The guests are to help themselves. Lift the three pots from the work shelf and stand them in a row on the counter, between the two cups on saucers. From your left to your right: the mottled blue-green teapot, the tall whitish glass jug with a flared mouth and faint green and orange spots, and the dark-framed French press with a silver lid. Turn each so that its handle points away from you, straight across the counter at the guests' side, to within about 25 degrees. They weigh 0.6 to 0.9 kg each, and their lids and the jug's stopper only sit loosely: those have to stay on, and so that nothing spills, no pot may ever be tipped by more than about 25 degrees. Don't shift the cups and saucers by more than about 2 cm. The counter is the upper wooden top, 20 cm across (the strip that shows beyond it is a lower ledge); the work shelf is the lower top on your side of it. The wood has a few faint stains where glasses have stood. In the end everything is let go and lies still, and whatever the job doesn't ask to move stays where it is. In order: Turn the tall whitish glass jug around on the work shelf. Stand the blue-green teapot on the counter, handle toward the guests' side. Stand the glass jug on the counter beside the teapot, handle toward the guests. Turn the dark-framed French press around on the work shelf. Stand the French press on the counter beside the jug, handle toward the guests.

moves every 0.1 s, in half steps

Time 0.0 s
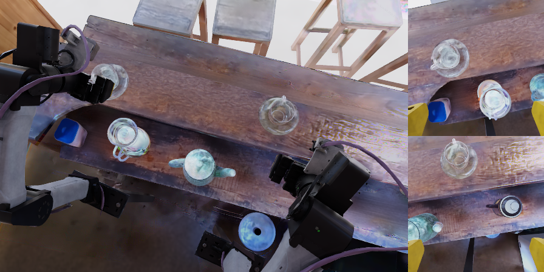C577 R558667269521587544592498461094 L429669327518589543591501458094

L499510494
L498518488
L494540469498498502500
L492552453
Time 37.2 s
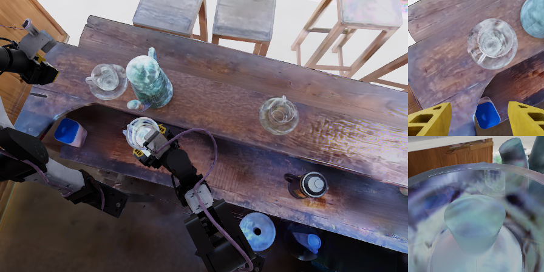C577 R456715301430524567569503572074 L390690345527591532576500435051

R603290532547560532490
R594296536549560532490
R590298538549562532490
R585302543549562532490
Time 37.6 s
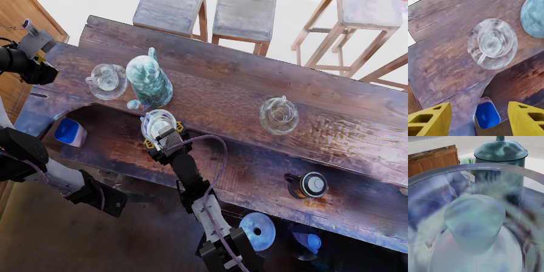C577 R469707305451524584587502550074 L390690345527591532576500435051

R581302545549562534490
R576300550551562533490
R568290557555562535490
R565282562559564536490
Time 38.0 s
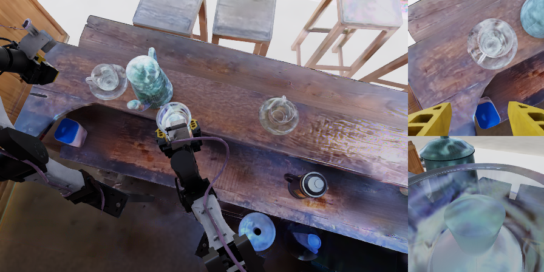C577 R480706310478528593597499523074 L390690345527591532576500435051

R561284562561564536490
R555302563559564536490
R555326561553564533490
R557346559549566532490
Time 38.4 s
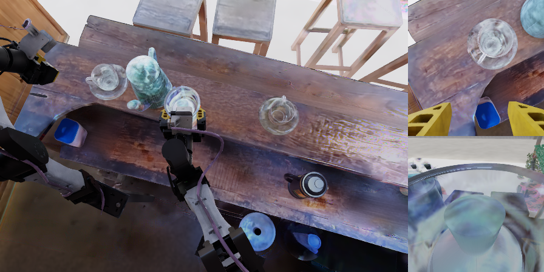C577 R486699320504522597600499496074 L390690345527591532576500435051

R556356555545566530490
R556360555546566528490
R554362553546566528490
R550370554548564528490
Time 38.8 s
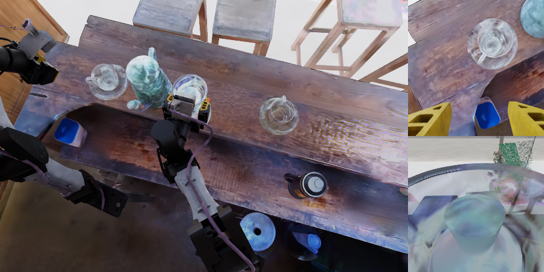C577 R492699329530522593595497469074 L390690345527591532576500435051

R546378552548562526490
R541390547550556525490
R534400542550548525490
R528406528552536525490
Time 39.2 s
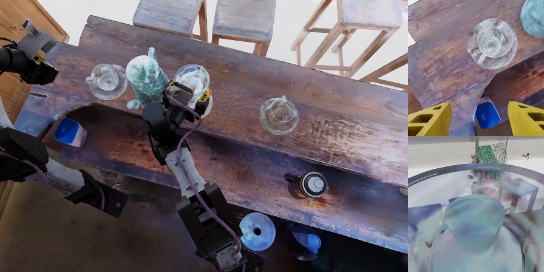C577 R493702337547520586588498452074 L390690345527591532576500435051

R525406521552528525490
R524404511554522525490
R522400511556520527490
R517402510552518523490
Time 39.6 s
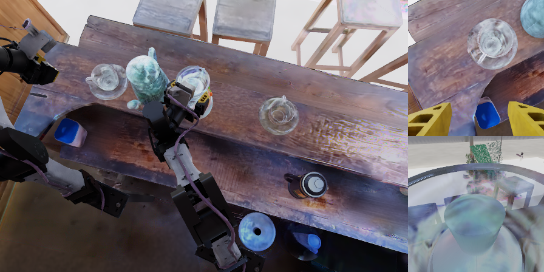C577 R494708338550519584586498449074 L390690345527591532576500435051

R515414508543514520490
R513430506532510514490
R509446507521506509490
R507464505513502504490
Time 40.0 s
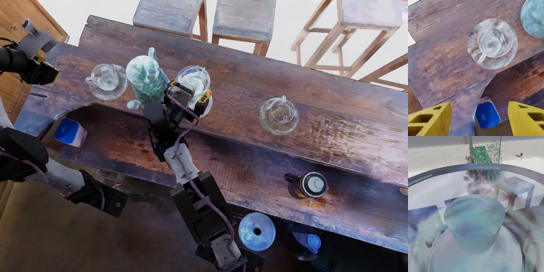C577 R494708339551518584586500449074 L390690345527591532576500435051

R503484504504500499490
R503494504500498498490
R502506502497496496490
R502506502
R502504502
R502504502497496496522
R502504502497496496522
R502504502497498496520
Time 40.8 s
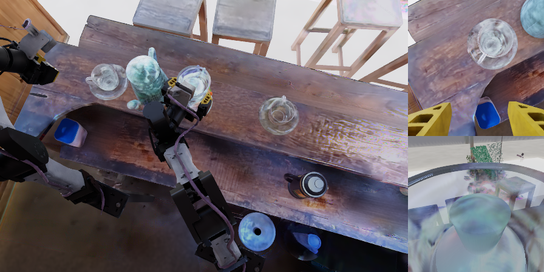C577 R493708339550519585586499450093 L390690345527591532576500435051

R504502501
R506502499
R506500499
R506500499
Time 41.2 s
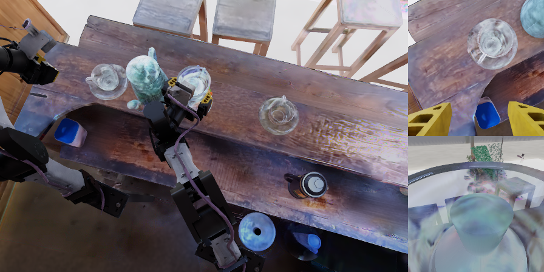C577 R494708339550518585586498450094 L390690345527591532576500435051

hold
hold
hold
hold
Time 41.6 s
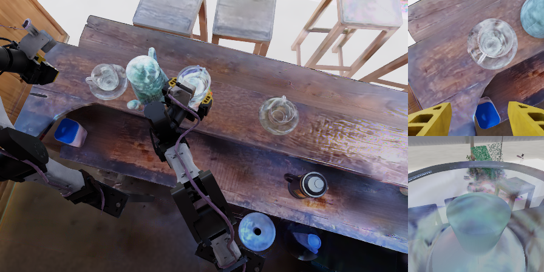C577 R494708339550518585586498450094 L390690345527591532576500435051

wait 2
R496498484500502502500
R490500469502504502500
R479502448500506502500
R471496435501506506500
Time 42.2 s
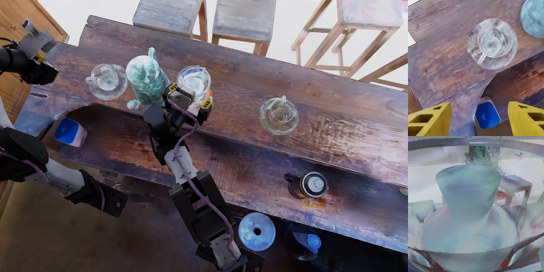C577 R494712336551520584586496449094 L390690345527591532576500435051

R480494416500508514500
R499496401499512520500
R541502387496522529500
R571512381493530535500
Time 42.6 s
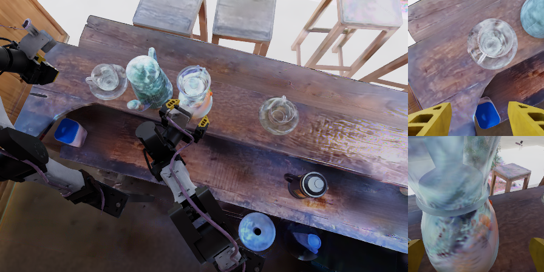C577 R493715320551528581584502447094 L390690345527591532576500435051

R603522383489542540494
R620526387487550540494
R635534395485560540484
R641542398481564539487
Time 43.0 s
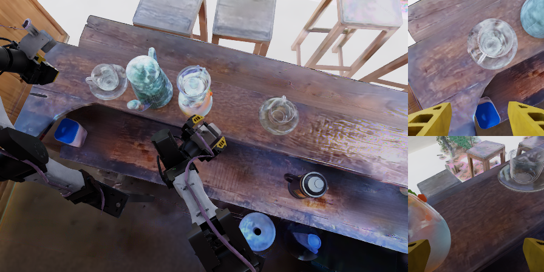C577 R510718306562543566567515427079 L390690345527591532576500435051

R640544400479568539481
R636544401477572537487
R632542405477576536481
R627536412478578533487
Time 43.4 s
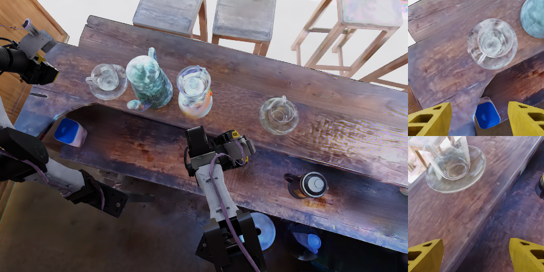C577 R534726294572560535531517406055 L390690345527591532576500435051

R623534423478578531482
R621542423476578530488
R619550425474574528494
R616552432475570526500
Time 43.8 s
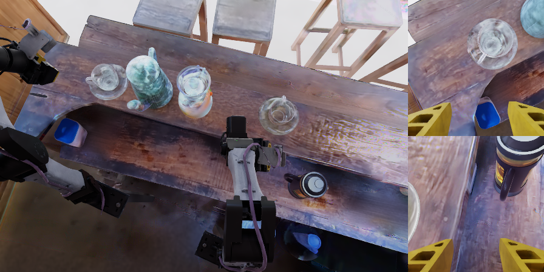C577 R554732286570571503492512401041 L390690345527591532576500435051

R603550441480556519500
R588546452484542514500
R559534458485528510500
R538526467487518508500
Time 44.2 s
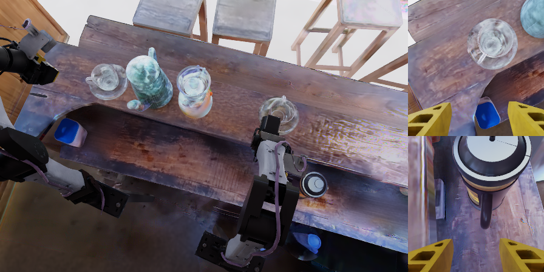C577 R571743277560577477462503408041 L390690345527591532576500435051

R518510481490508503500
R505498489492502503500
R499492494494500501500
R497490494494500501500
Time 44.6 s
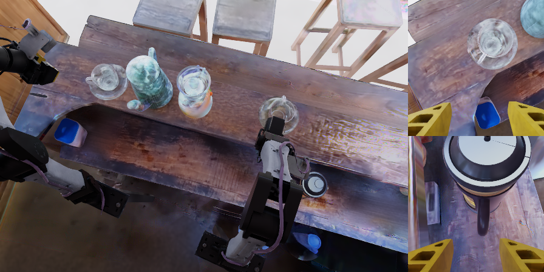C577 R573744276559577476460502409041 L390690345527591532576500435051

R499490494494500501500
R499490494494500501500
R499490492492500501500
R497492490492500501500
R497496490494500501500
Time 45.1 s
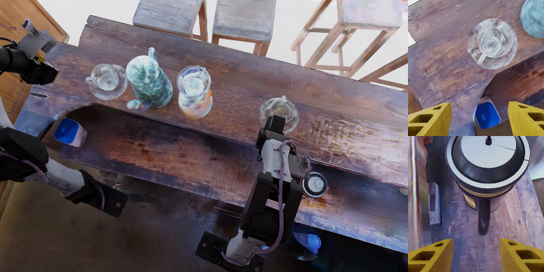C577 R573743276558577474460500409041 L390690345527591532576500435051

R499498492
R499500496
hold
hold
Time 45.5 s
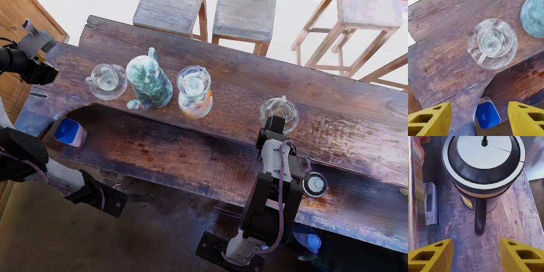C577 R573743276558577473460499409041 L390690345527591532576500435051

hold
R508508501502498498500
R517518504506498497500
R522532499
R527542490
R529546488500500498500
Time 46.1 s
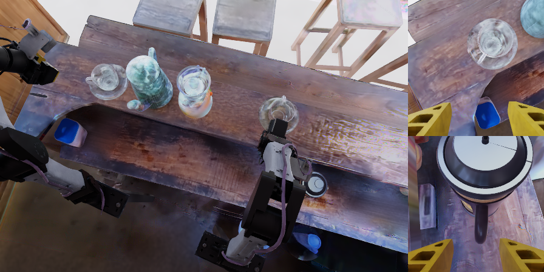C577 R575747274558577474459500409041 L390690345527591532576500435051

R529544488
R527536492
R525532491
R521524491502498498500
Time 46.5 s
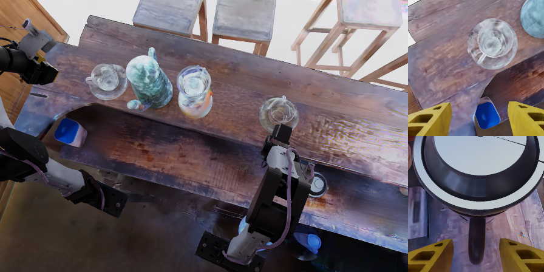C577 R578752272557577473459499409041 L390690345527591532576500435051

R517522492500500498500
R512514496
R508510499
R506506499
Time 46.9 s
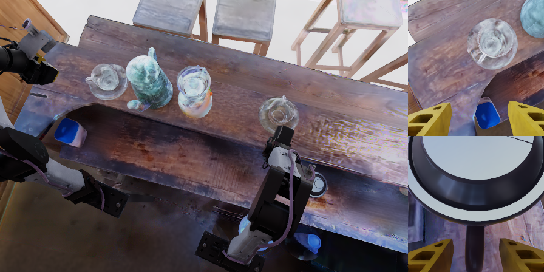C577 R579754271557577472459498409041 L390690345527591532576500435051

R506504501
R506504499
R504504497
R504504497
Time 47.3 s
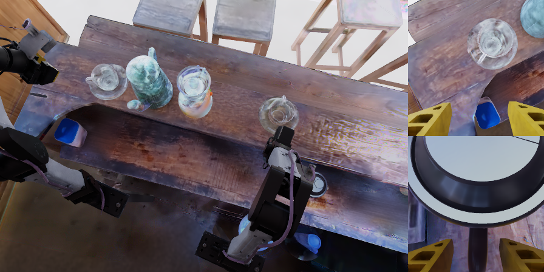C577 R580754271557577473459499409041 L390690345527591532576500435051

hold
hold
hold
hold
hold
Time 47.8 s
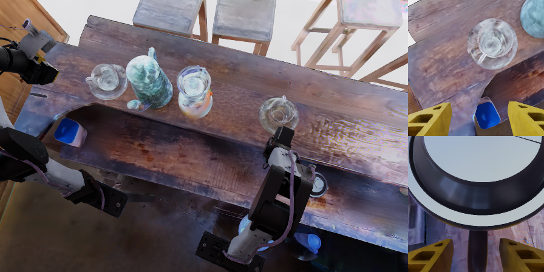C577 R580755271558577473459499409041 L390690345527591532576500435051

R500500498500500500460
R500500498500500500460
R500500498500500500482
R498498502500498500486
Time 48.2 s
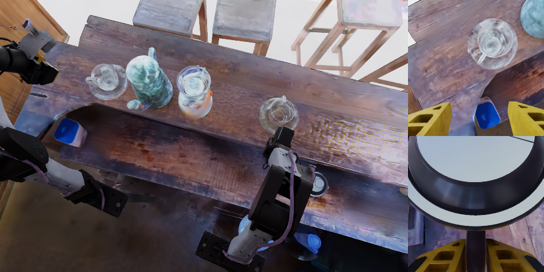C577 R580755271558577473459499409015 L390690345527591532576500435051

R498498502500498500486
R500500502500498500486
R514480502498498488490
R529462502495498478490
R530460514499490476490
R532458524503482475490
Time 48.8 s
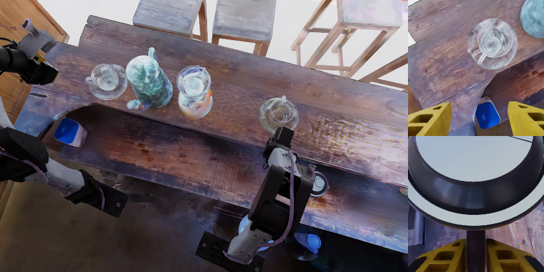C577 R580755271559576473461498408015 L390690345527591532576500435051

R528456526507468475490
R522454531511460476490
R514452530513450478490
R508448529513446480490
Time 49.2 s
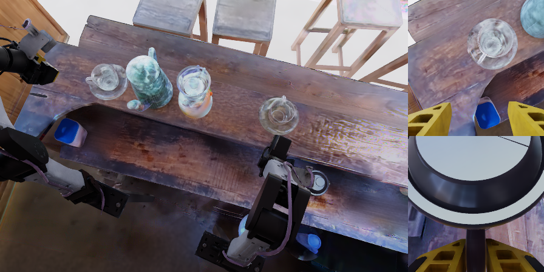C577 R580755269566574485479499402015 L390690345527591532576500435051

R504446528513442480490
R504444532516440482490
R509442535517440479490
R514440541522440481490
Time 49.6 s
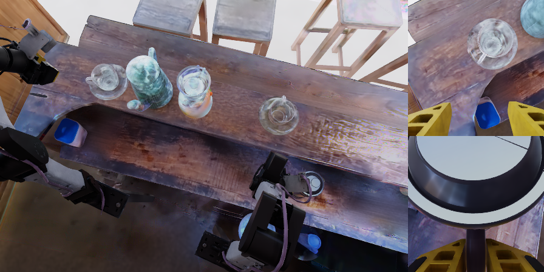C577 R576755264566575503508497400015 L390690345527591532576500435051

R514436544521438479490
R515434548523438479490
R513434553525436478490
R514432557527434478490
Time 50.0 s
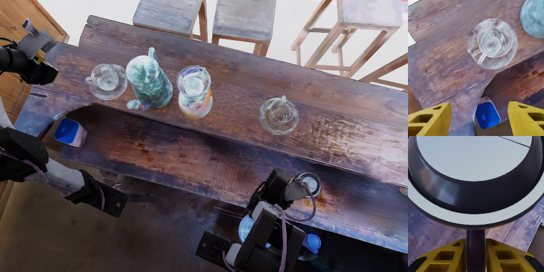C577 R574755260563576517531496405015 L390690345527591532576500435051

R514432559527430476490
R512432561527428476490
R510432559527426476490
R508434557525424476490
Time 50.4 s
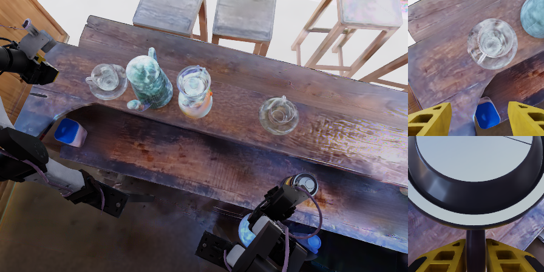C577 R573755256555577534557496418015 L390690345527591532576500435051

R504436556525424478490
R501440552523422479490
R499444549521422479490
R494450545522420481490
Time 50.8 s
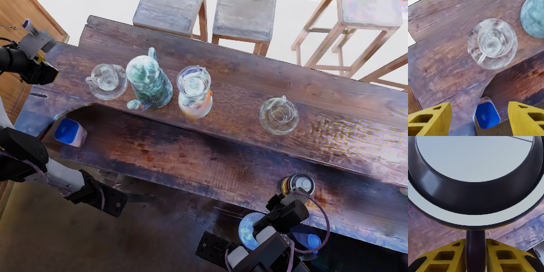C577 R573754254545577545574496433015 L390690345527591532576500435051

R490454542522420483490
R487458538520418487490
R483462537521418491490
R478464533521418493490
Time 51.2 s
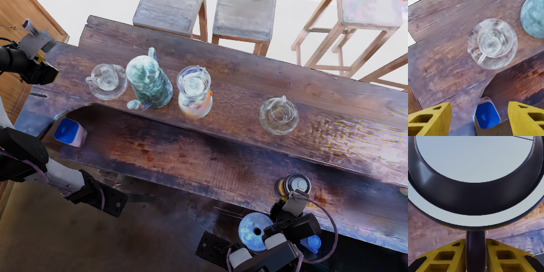C577 R573754251530578555590495458015 L390690345527591532576500435051

R472468532524420497490
R468470531524420501490
R466470529525422505490
R459470526525424507490
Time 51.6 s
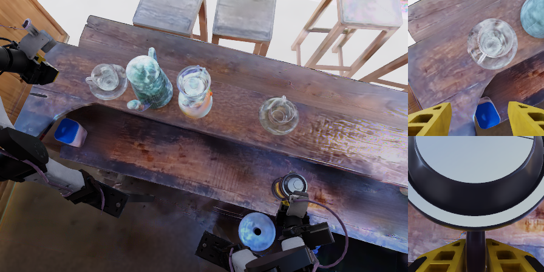C577 R574754250513578561599494486015 L390690345527591532576500435051

R455470524526426511490
R451470523526428515490
R450470521525430517490
R448470519523434519490
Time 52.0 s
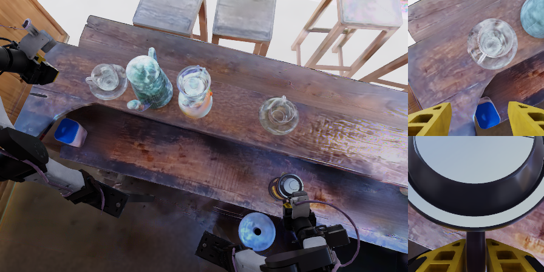C577 R574754250493578562598494518015 L390690345527591532576500435051

R446468518521438521490
R446468516519440524490
R448468517517446524490
R454468518515452524490
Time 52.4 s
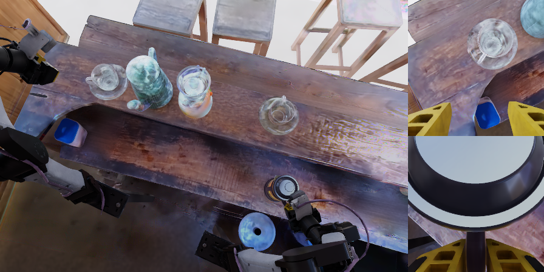C577 R574754250477578558591495542015 L390690345527591532576500435051

R465476513509464519490
R477486509502472514490
R474494502498482512490
R473500496496488513490
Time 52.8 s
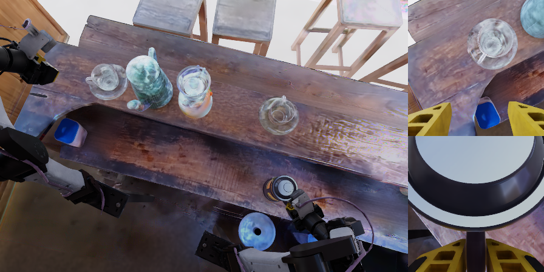C577 R575755251468578554583495556015 L390690345527591532576500435051

R473500494496492513490
R473498496496494513490
R471498496496494513526
R471498496496494513526
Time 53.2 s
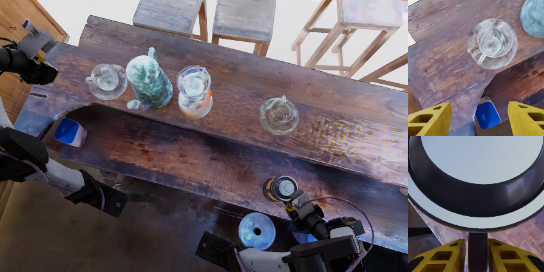C577 R575755250468579552582496557029 L390690345527591532576500435051

R471498496498496514521
R475492506502500514500
R479490507504500512500
R487490510505502509500
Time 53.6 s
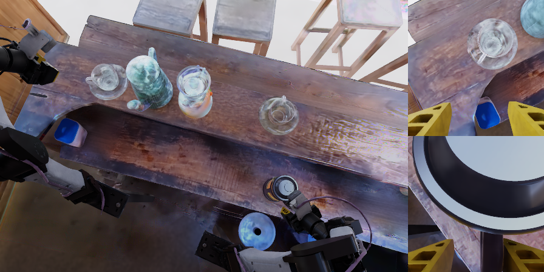C577 R573756249464579550581499559039 L390690345527591532576500435051

R489490508505502507500
R491490507505502507500
R493492507503502506500
R495494505
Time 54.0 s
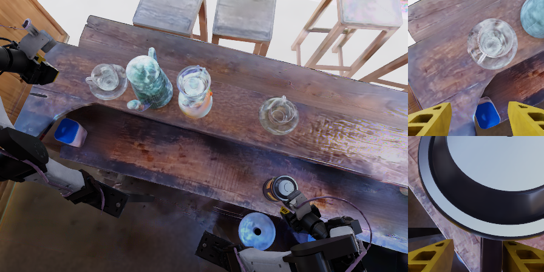C577 R572755250463578551581500559039 L390690345527591532576500435051

R497496505
hold
hold
hold
